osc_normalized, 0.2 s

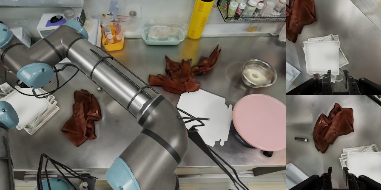R 398 451 230, 14 5 -99, -75 66 -7, 29. L 253 611 241, 35 14 -93, -72 67 -18, 30. Camera 15 33 942, 45 3 -89, 9 -100 1

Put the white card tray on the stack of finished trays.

done
